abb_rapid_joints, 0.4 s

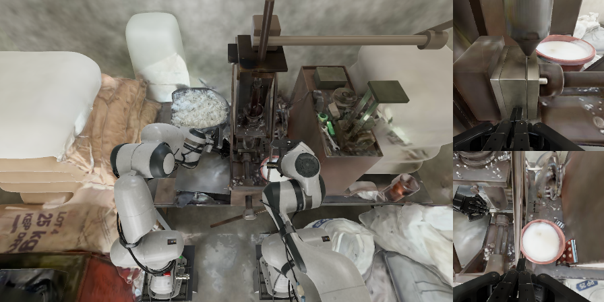R joints 8 -74 0 -167 -5 122 10, 319 -241 388, 49 0 -87, -1 -100 0, 1. L joints 7 32 -25 -116 -72 134 136, 552 -72 126, -1 -85 -52, -100 2 -2, 4. Camera -171 -8 1266, 54 -1 -84, -1 -100 0
T_ROB_R: MoveAbsJ [8.5,-73.5,-0.5,-166.5,-5.3,122.2,9.5], vmax, fine, tool0;
T_ROB_R: g_MoveTo 0.6;
T_ROB_L: MoveAbsJ [6.8,31.6,-24.9,-116.3,-72.0,133.6,136.0], vmax, fine, tool0;
T_ROB_L: g_MoveTo 4.5;

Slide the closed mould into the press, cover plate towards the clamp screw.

T_ROB_R: g_MoveTo 0.4;
T_ROB_L: MoveAbsJ [5.1,34.9,-26.3,-113.0,-74.0,135.5,135.2], vmax, fine, tool0;
T_ROB_L: g_MoveTo 18.7;
